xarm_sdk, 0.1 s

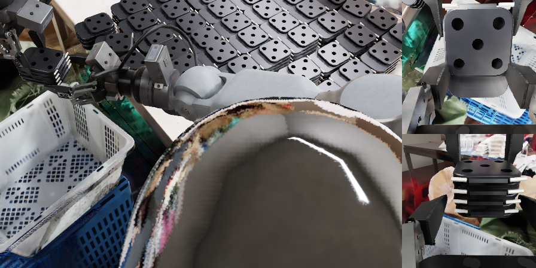R 589 348 121, 21 97 -11, 98 -21 0, 78. L 599 383 140, -3 -17 -98, -98 22 -1, 56. Camera -43 29 827, 58 3 -81, 6 -100 0
right.set_servo_cartesian([588.9, 347.7, 120.9, 179.2, -83.8, 78.4])
right.set_gripper_position(670)
left.set_servo_cartesian([598.6, 383.0, 139.5, -179.6, -10.0, -102.8])
left.set_gripper_position(484)

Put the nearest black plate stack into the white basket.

right.set_servo_cartesian([582.1, 310.2, 124.7, 179.8, -83.8, 77.7])
right.set_gripper_position(675)
left.set_servo_cartesian([597.0, 384.3, 138.1, -179.8, -10.0, -102.4])
left.set_gripper_position(128)
